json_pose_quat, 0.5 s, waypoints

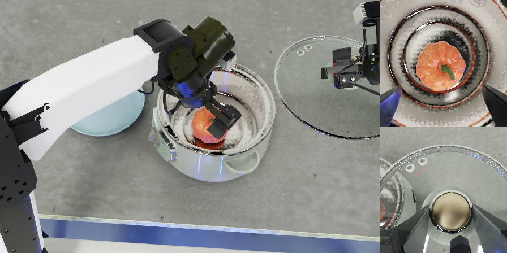R 329 -233 265, 63 12 -76, 20 -98 0, 45. L 300 9 152, 24 -22 -95, -69 -72 -1, 88. Camera -114 14 753, 53 3 -85, 6 -100 1
{"right": {"position": [0.329, -0.233, 0.265], "rotation": [0.032, -0.934, -0.094, -0.342], "gripper": 0.045}, "left": {"position": [0.300, 0.009, 0.152], "rotation": [0.056, 0.915, -0.369, 0.153], "gripper": 0.088}}

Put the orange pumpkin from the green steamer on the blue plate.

{"right": {"position": [0.330, -0.233, 0.267], "rotation": [0.031, -0.933, -0.094, -0.346], "gripper": 0.024}, "left": {"position": [0.318, -0.007, 0.089], "rotation": [0.056, 0.915, -0.369, 0.152]}}
